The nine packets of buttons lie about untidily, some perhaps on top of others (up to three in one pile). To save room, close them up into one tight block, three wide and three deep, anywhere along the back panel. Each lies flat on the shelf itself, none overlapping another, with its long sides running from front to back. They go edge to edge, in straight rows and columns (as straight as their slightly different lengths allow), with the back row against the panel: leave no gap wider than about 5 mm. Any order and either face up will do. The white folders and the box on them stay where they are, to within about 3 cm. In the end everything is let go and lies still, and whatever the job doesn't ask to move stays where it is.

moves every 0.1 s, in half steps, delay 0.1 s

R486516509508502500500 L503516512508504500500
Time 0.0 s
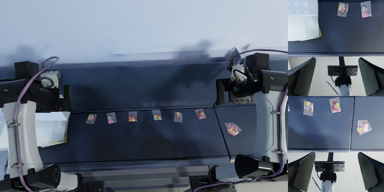C555 R589650349498588547600500505087 L414649340498589545600501504087

R469530519516506501500 L507534526516506501500
R453542528522508501500 L510548539522508501500
R444532539532510502500 L513540553532510502500
R450524548536514500500 L517530563536512502500
R453526552536518500494 L521530567538512500494
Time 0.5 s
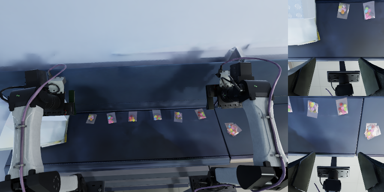C555 R581661351496587549600501507087 L414662342498588547600501503087

R453530556534518500494 L523532571538512500494
R455528556534520502500 L523532567536512500495
R457528556536520502500 L525530569536512498500
R457526556538520502500 L525528569538512498500
R457524554538518502500 L525526567538512498500
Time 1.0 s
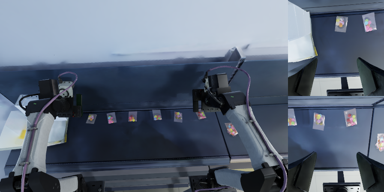C555 R569676358499581558600499502082 L417677352500582557600502498081

R457524556538518504500 L525526565538512498500
R457524556540520504500 L525526565540512496500
R457526554538520504500 L523524563540512496500
R459532554538518504500 L523526561540512496500
R461538556536518504500 L523524563540514496500
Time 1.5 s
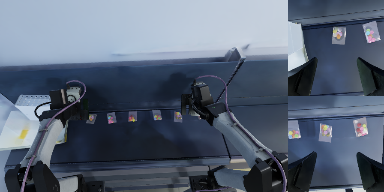C555 R561687362502573568600499499082 L419691358502576565600502494081

R463546554534518504500 L525526563538514496500
R466548550534518504500 L521534559538514496500
R468548548536518504500 L519544557536514496500
R472546547536518504500 L518544551534514496500
R478542543530516505500 L510536549530512497500
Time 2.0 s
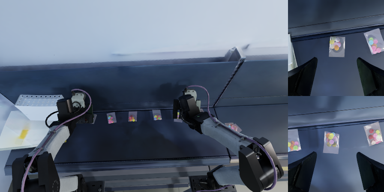C555 R554703367506565575600497494082 L421705363507567574600501491081

R484534539526514507500 L502524544528510497500
R488524533522512507500 L498516538524508499500
R491506528520510507500 L499500530520508501500
R491506522516508505500 L499500526516506501500
R493506518514506505500 L499502522514506501500
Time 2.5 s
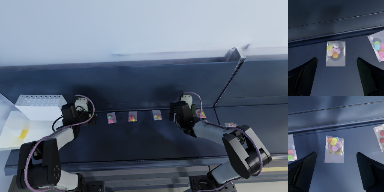C555 R552713370509560579600499490082 L421714366509562578599500488081

R495514512510506502500 L501512516510506500500
R498516508508506502500 L502516510508506500500
R498510508508506502500 L502508510510506500500
R498508508510506502500 L501504512510506500500
R498508508508506502500 L501504512510506500500
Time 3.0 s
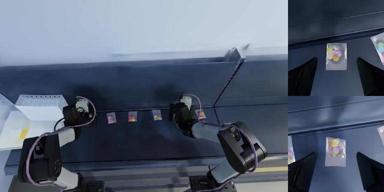C555 R552716371508559581599500490082 L421718367509560579599500488081

R498512508508506500500 L501506512508506500500
R498510508508506500500 L502508508508506500500
R498504506508506500500 L502502508508506500500
R498498506506506502500 L502496508508506500500
R498494508506506502500 L502492510508506500500
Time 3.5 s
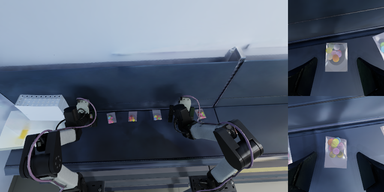C555 R552719371508558581599500490082 L421720367509559580599501488081

R498494506506506500500 L502492510506506500500
R500494506506506500500 L502494508506506500500
R500494506506506500500 L502494508506506500500
R500494506506504500500 L502496506504504500500
R500496504 L502496504
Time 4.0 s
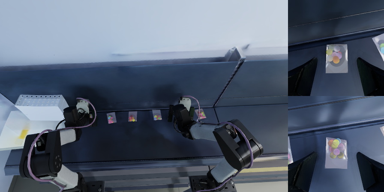C555 R552719371509557582599500489082 L421720368510558581599501486081

hold
hold
hold
hold
hold
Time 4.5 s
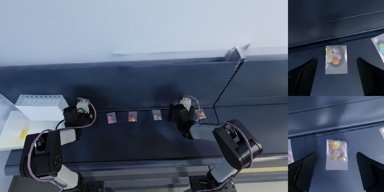C555 R552718372510555583599501487082 L421719368512557581599501485081

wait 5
R500508498 L498506500
R500514498 L498510500
R500518498498498500500 L498514498
R498512500 L498512498
R498508502 L500512498
R496508504 L500516496
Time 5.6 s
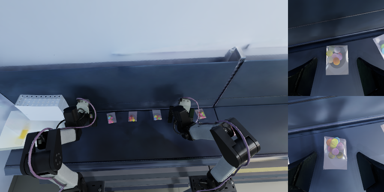C555 R552721371511556582599500487082 L421721369511557581599501486081

R498510502 L502518494
R498510502 L502518494
R496504504 L500512496
R496500504 L502508496
R496498504 L502504496
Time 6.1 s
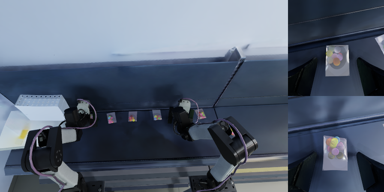C555 R552723371511556582599500487082 L421723369511557581599501486081

R498498502 L502504494
L502506494
L502506494
L502504494
L502504496
hold
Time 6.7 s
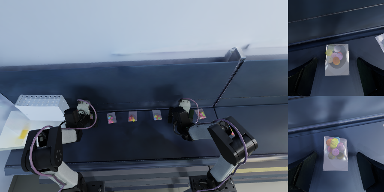C555 R552723371510556582599500487082 L421723368511557581599501486081

hold
hold
hold
hold
hold
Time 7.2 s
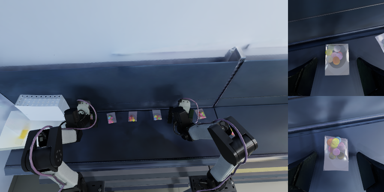C555 R552723371510556582599501488082 L421723368511557581599501486081

hold
hold
R500506500500500500460
R500514502500500500460
R500514500498500500469
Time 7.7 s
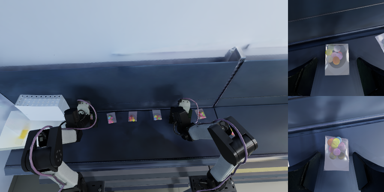C555 R552723372509556583599501488046 L421723368511557581599501486081

R500514498498500500488
R502512496496500498489
R502510494496500498490
R502498494
R502486494
R502466494
R504446494
R500440500496490500490
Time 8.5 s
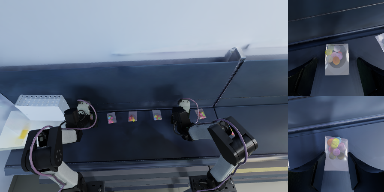C555 R552723371509556582599501488045 L421723368511557581599501486081

R496444508498482500490
R496456508496472500490
R496466506494468498490
R493484518496474498490
R489500527498482498490
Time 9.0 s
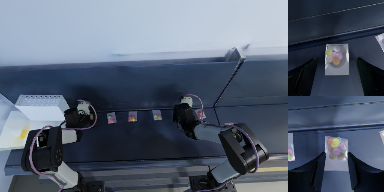C555 R552716371500558581600502499044 L421723368511557581599501486081

R486512533500490498490
R486510535502494500490
R488502539504496502490
R490492542508498502490
R490488546510498504490
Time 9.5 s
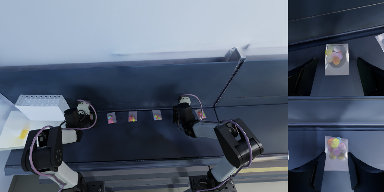C555 R552722372497562578600500504044 L421723368511557581599501486081

R490492540510498502490
R490490536508498502490
R492492534506498502490
R492496532
R495498530
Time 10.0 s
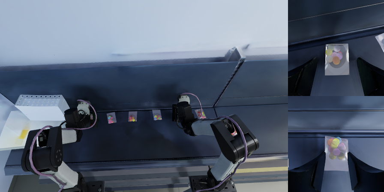C555 R551723376495560580600501505044 L421723368511557581599501486081

R495496524
R497496518
R497496516
R497496516
R497496516
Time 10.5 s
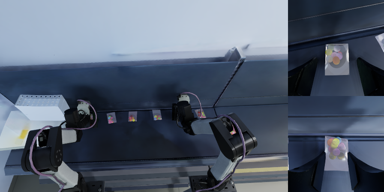C555 R551723378495559580600501505044 L421723368511557581599501486081

R497496512
R500496506
R500498502
R500498500
hold
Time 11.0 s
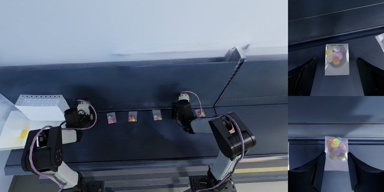C555 R551723379495559581600501506044 L421723368511557581599501486081

hold
hold
hold
hold
hold
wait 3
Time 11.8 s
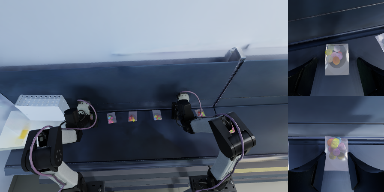C555 R551723379495559580600501506044 L421723368511557581599501486081

R500498506 L498508500500500500460
R500498510 L498516500500500500460
R500498510 L500514500500500500469
R500502506 L498512498500500500488
R500506504502502500519 L498510494496498500489
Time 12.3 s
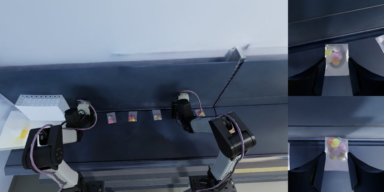C555 R551722380495559580600501506044 L421724369512556582599501485045

R500508504502502500519 L500510492496498500489
R502498502502500500514 L498496492
R500486502 L498484492
R500464492 L498464492
R501442482 L498444492
